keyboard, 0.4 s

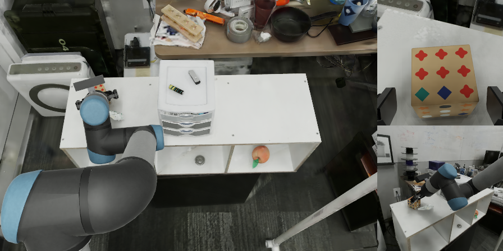R -322 984 628, -23 74 63, 94 0 34, 74. Camera 1053, 0 89 46, 100 0 0

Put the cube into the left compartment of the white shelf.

> a3 f10 w9 q1 x1
